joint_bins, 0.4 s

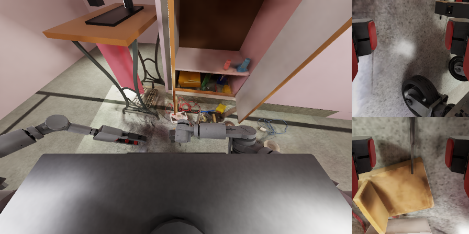R joints 145 -111 -10 52 52 -72 74, 453 -32 39, 14 1 -99, -14 99 -1, 106. L joints -83 -28 118 -110 -94 51 -11, 395 288 169, 6 -68 -73, -5 -73 68, 106. Torso joints 10. Base. Camera 139 1 931, 54 0 -84, 0 -100 0

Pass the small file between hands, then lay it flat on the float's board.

126 125 126 120 129 133 125 255 128 128 128 128 128 128 128 255 128 128 128 128
